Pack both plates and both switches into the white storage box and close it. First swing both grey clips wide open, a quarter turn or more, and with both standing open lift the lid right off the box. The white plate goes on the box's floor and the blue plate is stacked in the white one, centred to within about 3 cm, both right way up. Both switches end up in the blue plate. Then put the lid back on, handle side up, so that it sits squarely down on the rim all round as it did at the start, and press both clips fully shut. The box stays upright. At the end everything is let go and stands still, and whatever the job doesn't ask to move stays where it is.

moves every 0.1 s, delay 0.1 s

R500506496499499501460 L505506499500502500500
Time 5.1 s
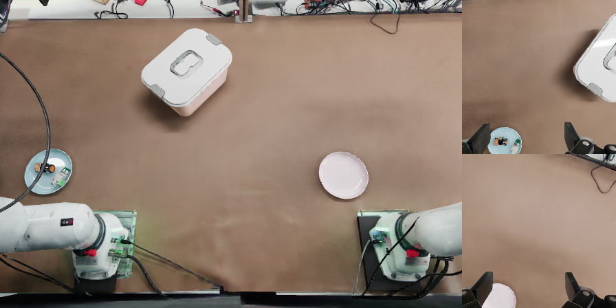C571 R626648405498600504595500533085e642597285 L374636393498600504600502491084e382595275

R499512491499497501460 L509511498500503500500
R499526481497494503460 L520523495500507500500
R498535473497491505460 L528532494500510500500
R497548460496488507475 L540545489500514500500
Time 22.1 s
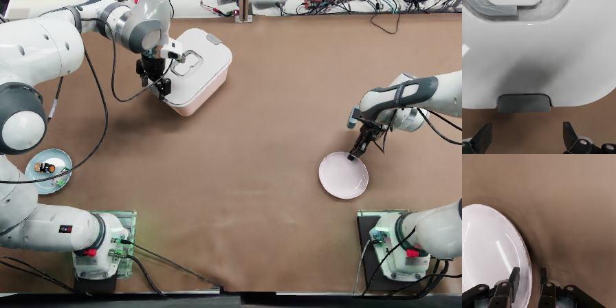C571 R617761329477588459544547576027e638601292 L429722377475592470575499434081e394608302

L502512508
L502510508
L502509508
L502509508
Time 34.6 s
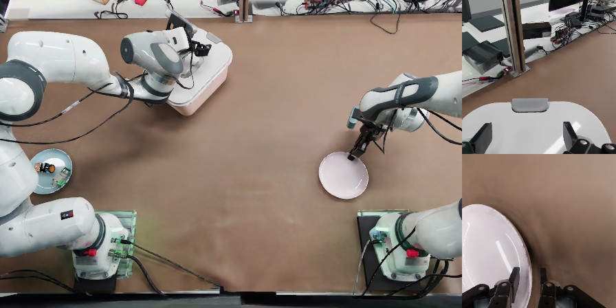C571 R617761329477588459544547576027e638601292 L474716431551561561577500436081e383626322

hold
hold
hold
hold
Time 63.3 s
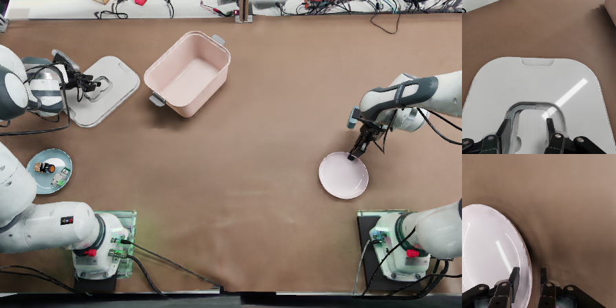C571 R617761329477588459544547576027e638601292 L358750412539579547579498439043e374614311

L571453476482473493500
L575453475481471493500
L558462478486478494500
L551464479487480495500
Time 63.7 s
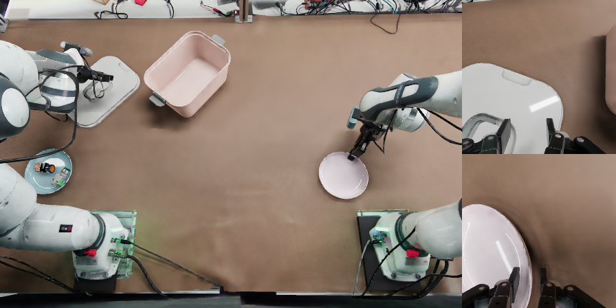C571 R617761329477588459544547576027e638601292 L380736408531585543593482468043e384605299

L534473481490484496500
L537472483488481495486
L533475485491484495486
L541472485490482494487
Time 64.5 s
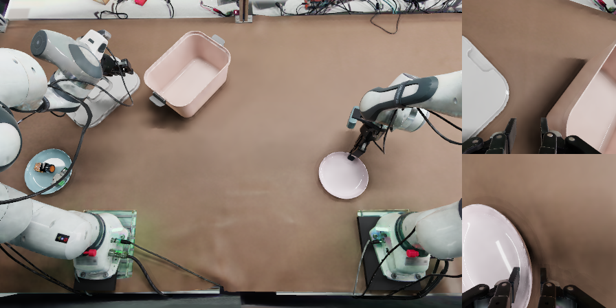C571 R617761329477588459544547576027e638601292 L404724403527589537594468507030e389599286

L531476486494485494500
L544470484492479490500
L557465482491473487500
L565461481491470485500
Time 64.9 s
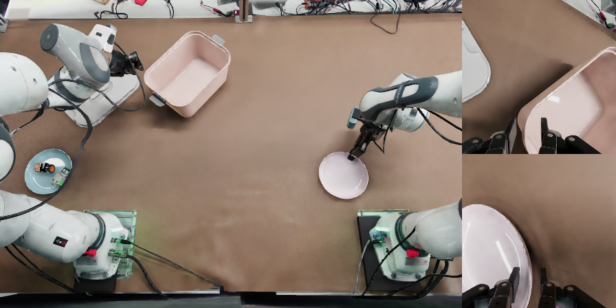C571 R617761329477588459544547576027e638601292 L417717400528589536587460529030e390597280

L569460480491471485500
L557465482493475487500
L545471485494478489500
L528479489496484493500
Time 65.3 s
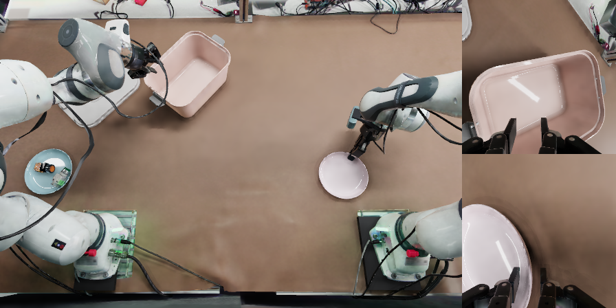C571 R617761329477588459544547576027e638601292 L438707396532587537566451557030e390595275

L518485491497489496500
L508490494499494498500
L502493495499497500500
L499494496
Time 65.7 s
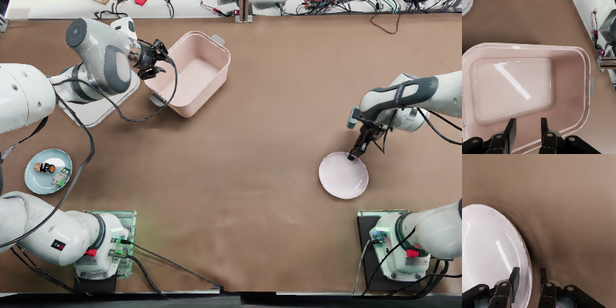C571 R617761329477588459544547576027e638601292 L445703395533586538556450566030e390595273

L498495496
L498495496
L498495496
L498495496
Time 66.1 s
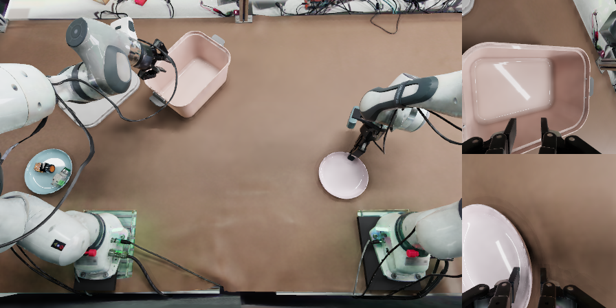C571 R617761329477588459544547576027e638601292 L445703395533586538555450567030e390595272

L498496496
L498498496
L499500497
L499501498
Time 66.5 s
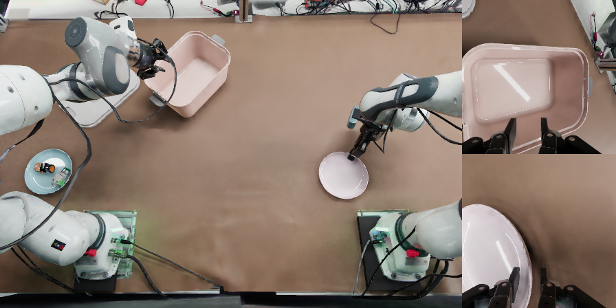C571 R617761329477588459544547576027e638601292 L444701394532586539556450566030e390595271

hold
hold
hold
hold
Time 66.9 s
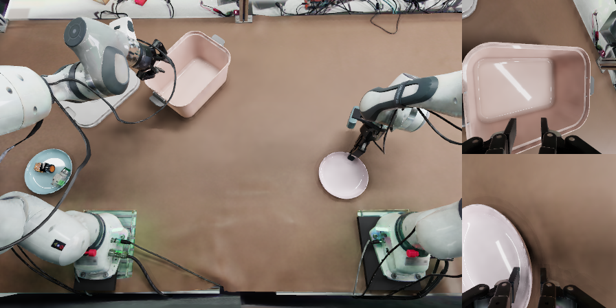C571 R617761329477588459544547576027e638601292 L444702394532587538556450566030e389594271

hold
hold
hold
R500500500500500500474
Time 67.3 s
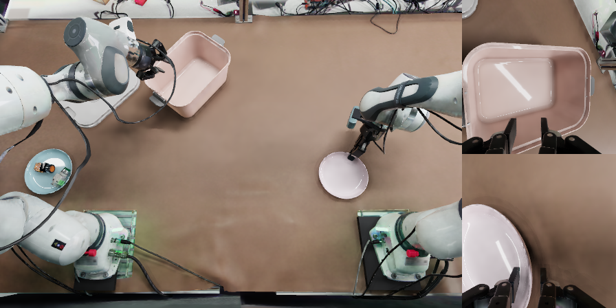C571 R617761329477588459544547576027e638601292 L444702394532587538556450567030e389594271

R500500500500500500474
R500500500500500500476
R500500500500500500492
hold
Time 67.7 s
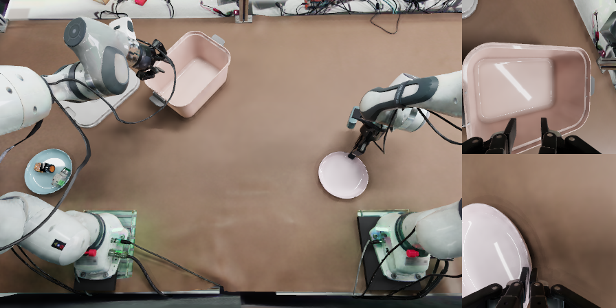C571 R617761329477588459544547576004e638601292 L444702394532587538556450567030e389594271

hold
R499492501498500501500
R499484501497500502496
R492470504495502503496
R486459509494504504496
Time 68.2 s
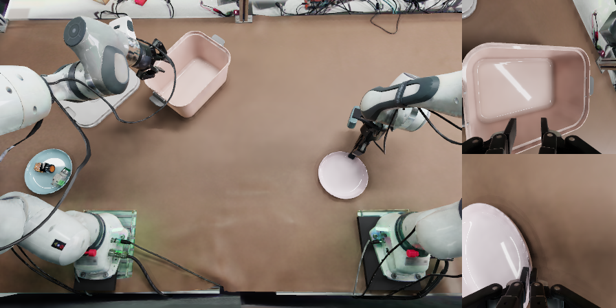C571 R617759328476588458544548576004e638600291 L444701394532587538556450566030e389594271

R471457519495509503497
R458460527496513501497
R444466534497517500497
R433471537497519500497
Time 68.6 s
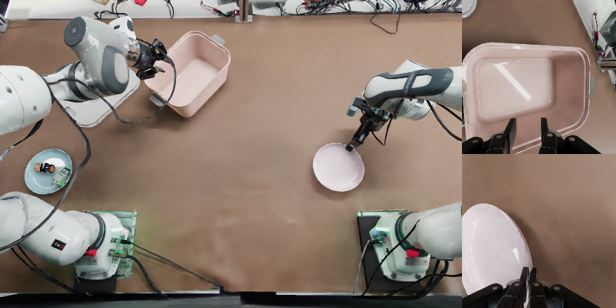C571 R607747335468586460551551569004e639598286 L444701394532587538556450566030e389594271

R427474538497519500497
R426475539497520500497
R427477541497520500497
R428480543497521500497
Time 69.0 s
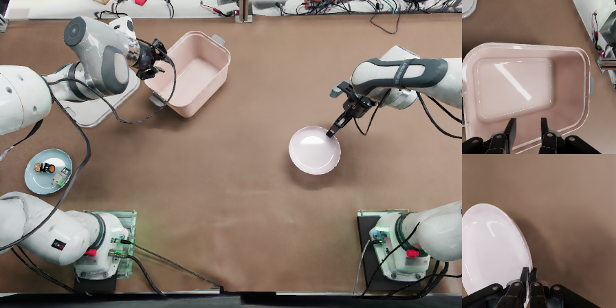C571 R588739344461586466562552559003e637598284 L444701394532587538556450566030e389594271

R429483545497521500497
R428486546497521500497
R427488548496521500497
R425489548496521500497
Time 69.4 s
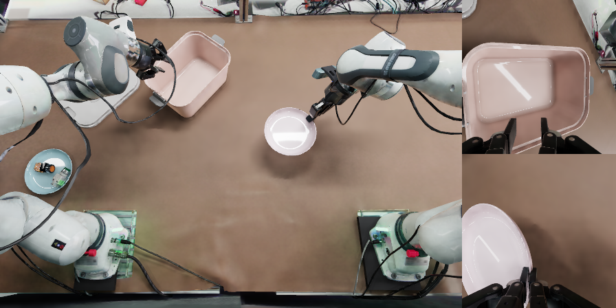C571 R566729357454586476574552543003e633599285 L444701394532587538556450566030e389594271

R424489549496521500497
R423490549497521501497
R422490550497522501497
R422490550497522501497
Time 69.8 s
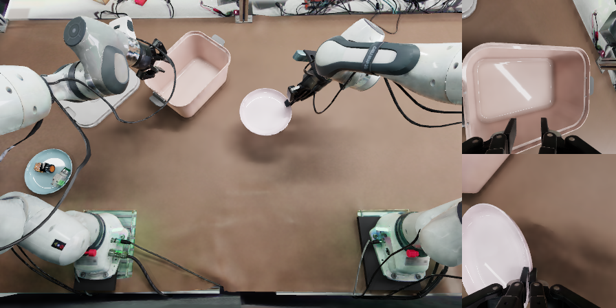C571 R548722367450585485580552529003e628601289 L444701394532587538556450566030e389594271

R422491550497522501497
R422493551497521501497
R422497552497521500497
R423500553498521499497
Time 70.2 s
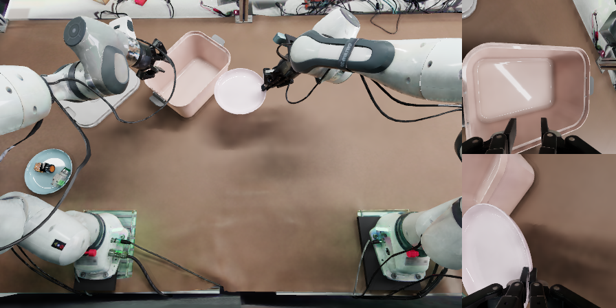C571 R527715379446584496584554509003e620606294 L444701394532587538556450566030e389594271

R423504555498521498497
R423506556498521498497
R425508556499521499497
R427510556500520499497
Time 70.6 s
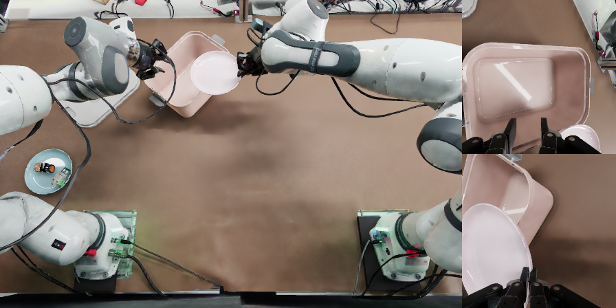C571 R505710390446584506584554490003e609615299 L444702394532587538556450567030e390594271

R437512551500517498497
R445513546500515498497
R459515537500511498497
R471515530499508498497
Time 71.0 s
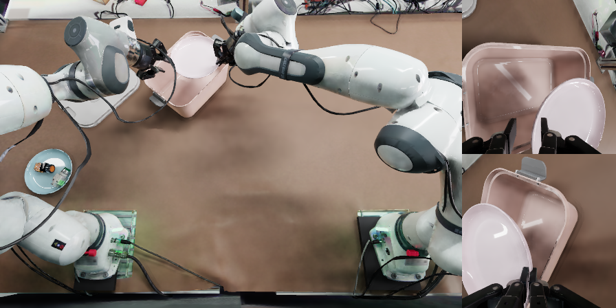C571 R487708401447584515580555476003e597627303 L444702394532587538556450567030e390594271

R483516522499505497497
R492516517499503497497
R497516513499502497497
R500516511499502497497
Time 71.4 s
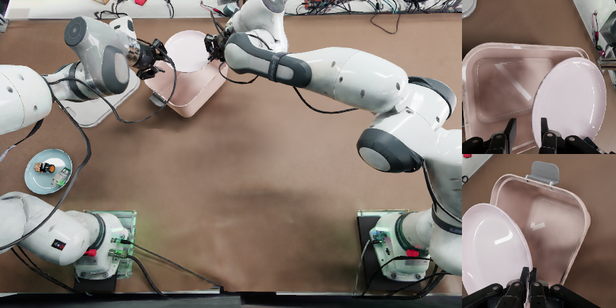C571 R481708405448583518579555473003e593634305 L444702394532587538556450567030e390594271

R501517509499502497497
R502517509499502497497
R500515508
R498509507
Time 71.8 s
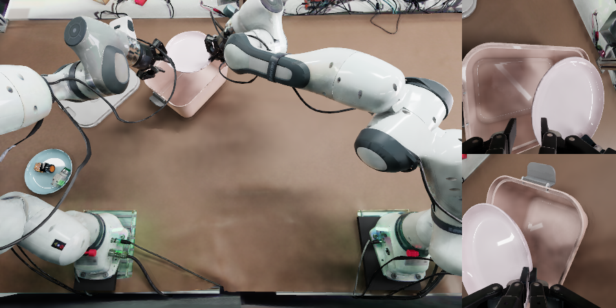C571 R482712406450585517580553471003e592637306 L444702394532587538556450567030e390594271

R497502505
R498497503
R500495502
R502495500
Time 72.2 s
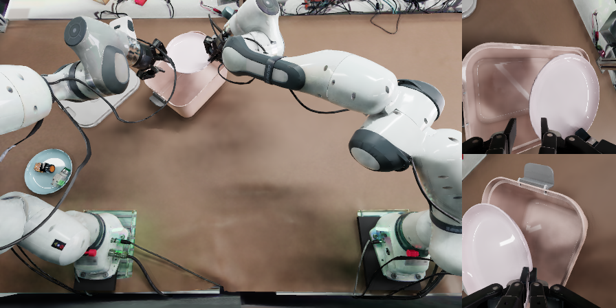C571 R481713407450585518580553471003e591639307 L444702394532587538556450567030e390594271

R502498500
R502500498
R502500497
R501500497
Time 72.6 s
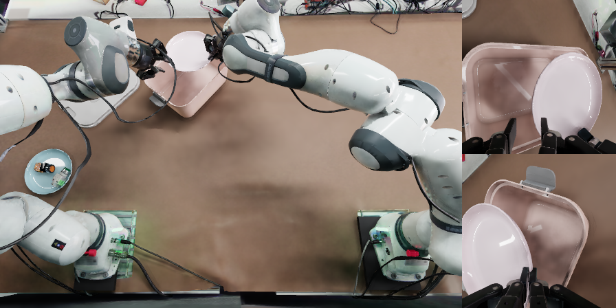C571 R481712408450585518580553471003e591640308 L444702394532587538556450567030e390594271

R501500497
R501500497
R501500497
R501500497
R501500497
R501500497
R502499498
R502498499
R502498499
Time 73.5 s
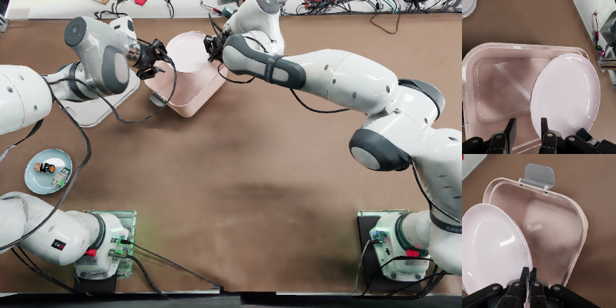C571 R481713407450585518580553471003e591639307 L444702394532587538556450567030e390594271

R501498500
hold
hold
hold
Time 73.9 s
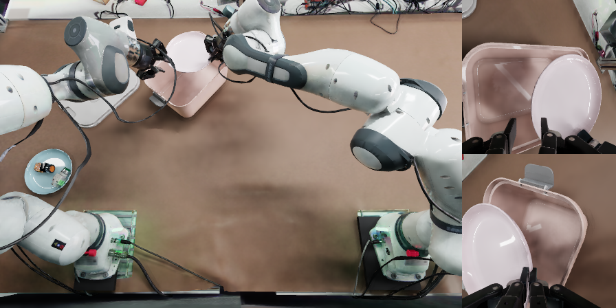C571 R482712407450585518580553470003e592639307 L444702394532587538556450567030e390595271

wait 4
L502505504499500499500
L505509509497500499500
L508518513497500499500
L511525516496500498500
L512526515497500498500
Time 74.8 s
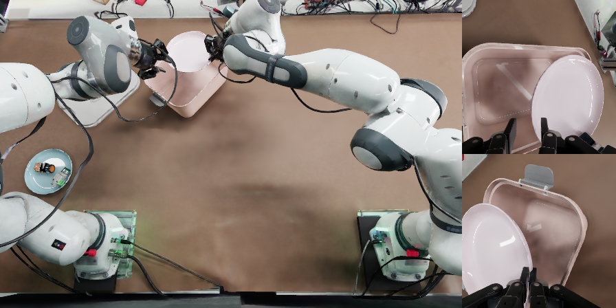C571 R482712407450585518580553470003e592639307 L445704395532587537556451567030e391595274

L512523514
L512517512
L512511510
L511506507
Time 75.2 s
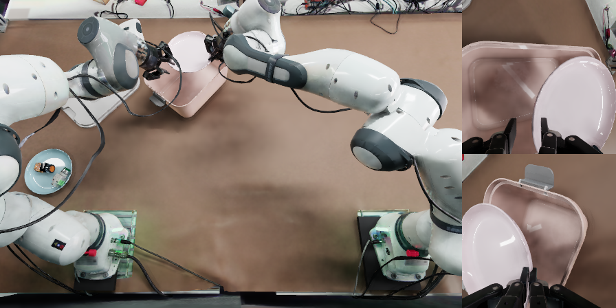C571 R482712407450585518580553471003e592639307 L446711399532589534556454569030e394597280

L509502504
L508500502
L507499501
L507498501
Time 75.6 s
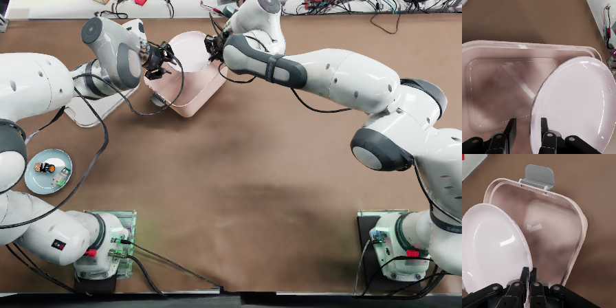C571 R482712407450585518580553471003e592639307 L447713400532589534556454569030e395598282

L507499501
L506499501
L504500500
L502500500
